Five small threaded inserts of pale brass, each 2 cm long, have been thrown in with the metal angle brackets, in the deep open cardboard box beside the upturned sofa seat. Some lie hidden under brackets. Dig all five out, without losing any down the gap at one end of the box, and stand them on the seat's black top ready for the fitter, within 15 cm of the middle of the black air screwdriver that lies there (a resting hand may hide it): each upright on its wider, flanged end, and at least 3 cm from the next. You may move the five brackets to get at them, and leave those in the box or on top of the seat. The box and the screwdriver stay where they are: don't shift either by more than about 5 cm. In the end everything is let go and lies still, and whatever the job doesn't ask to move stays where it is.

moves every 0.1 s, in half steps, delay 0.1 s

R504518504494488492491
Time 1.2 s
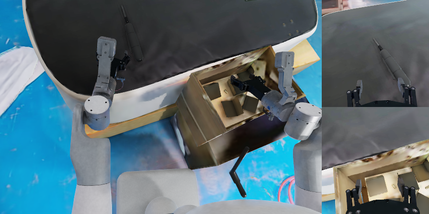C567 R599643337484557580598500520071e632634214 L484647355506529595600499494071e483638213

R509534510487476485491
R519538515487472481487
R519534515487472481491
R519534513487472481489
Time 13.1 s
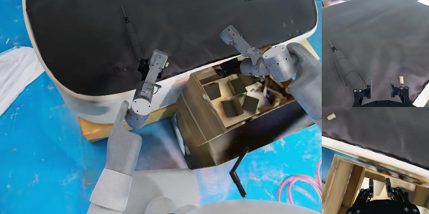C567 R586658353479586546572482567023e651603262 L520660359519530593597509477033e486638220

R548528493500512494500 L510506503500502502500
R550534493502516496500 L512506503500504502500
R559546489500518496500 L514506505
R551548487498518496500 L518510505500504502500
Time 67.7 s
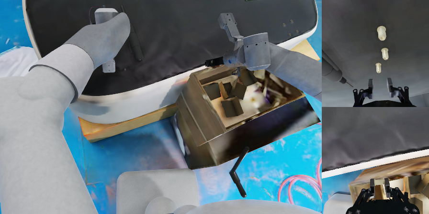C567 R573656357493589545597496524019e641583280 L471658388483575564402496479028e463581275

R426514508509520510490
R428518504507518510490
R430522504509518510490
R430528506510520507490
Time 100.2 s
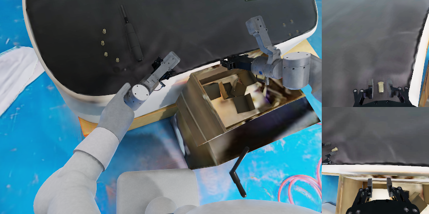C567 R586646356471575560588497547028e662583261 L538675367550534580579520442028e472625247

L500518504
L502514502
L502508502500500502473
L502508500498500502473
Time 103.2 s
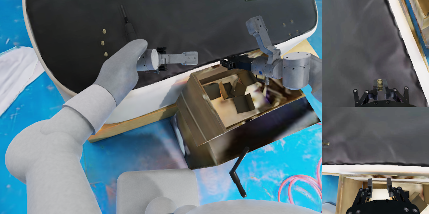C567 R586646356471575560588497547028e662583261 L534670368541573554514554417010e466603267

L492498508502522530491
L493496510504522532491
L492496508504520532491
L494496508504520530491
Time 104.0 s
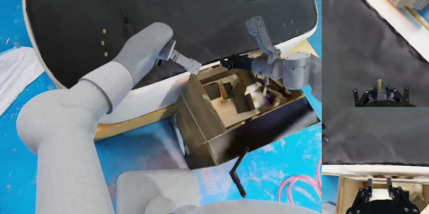C567 R586646356471575560588497547028e662583261 L531670371521586547465552422010e475591277

L490496509504522530491
L493496510504522532491
L493496510504520532491
L492496508506520532491
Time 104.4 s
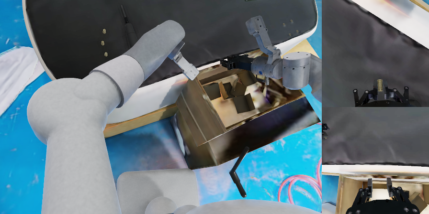C567 R586646356471575560588497547028e662583261 L529670372509588547443544430010e480587279

L490496509506522532491
L490496509504522530491
L490494509506520530491
L490496509508520532491e520500503
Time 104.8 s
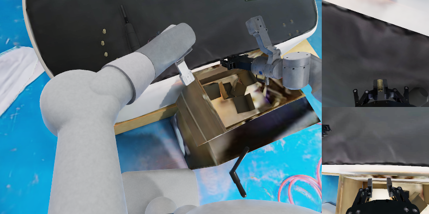C567 R586646356471575560588497547028e662583261 L527669374498587550425532442010e485585281

L492498506506522532491e520502501
L496500504506520528491
L492498506508520530491
L492496506508522530491
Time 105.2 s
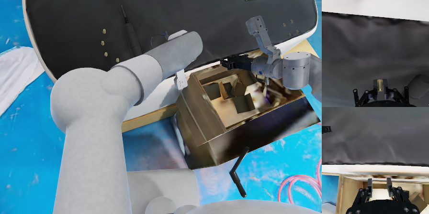C567 R586646356471575560588497547028e662583261 L525669376487582555412517455010e489584282

L496496506508522530491
L494504508507518526491
L498512508505516520491
L494528508503510512491
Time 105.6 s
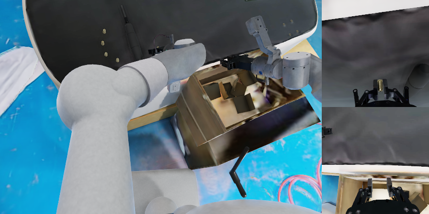C567 R586646356471575560588497547028e662583261 L524669377481576562405502468010e492584282

L494540508502504506491
L496532504
L498518502
L498504504500500500519e502516496
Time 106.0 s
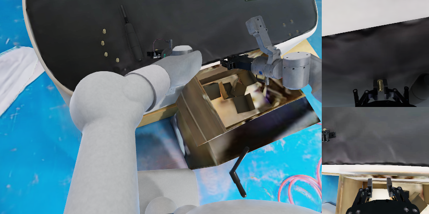C567 R586646356471575560588497547028e662583261 L524675379480575563404499471010e496588281

L500500500500500500519e496514496
L498500496498498500515
L498496498
L500478496
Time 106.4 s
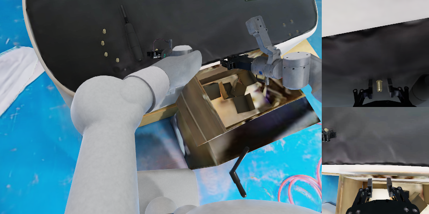C567 R586646356471575560588497547028e662583261 L524675379480575563404498471028e495589281

L502462494
L502450494
L504448492
L504438492
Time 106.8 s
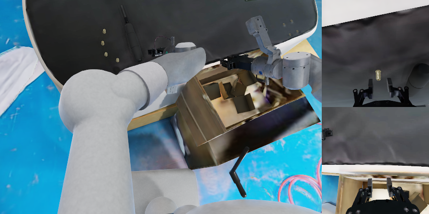C567 R586646356471575560588497547028e662583261 L524669377479575563404498471028e491586281

L503428490e462472502
L502452494e474486500
L502484498
hold
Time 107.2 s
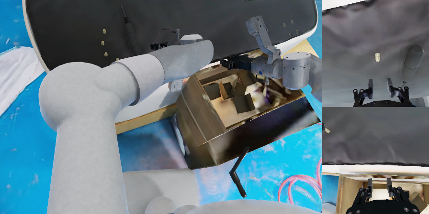C567 R586646356471575560588497547028e662583261 L525659375480575563404498471028e486581282

hold
hold
hold
hold
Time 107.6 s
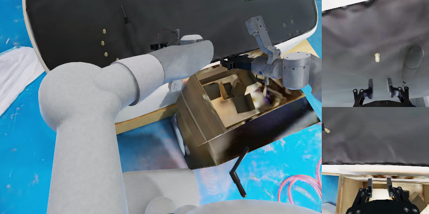C567 R586646356471575560588497547028e662583261 L525659375480575563404498471028e486581282

hold
hold
hold
hold
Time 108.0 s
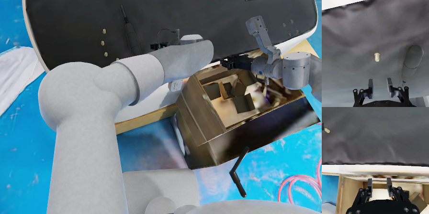C567 R586646356471575560588497547028e662583261 L525658375480575563404498471028e486581282

hold
hold
hold
hold
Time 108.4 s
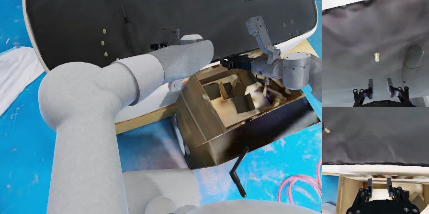C567 R586646356471575560588497547028e662583261 L525658375479575563404498471028e486581282

done
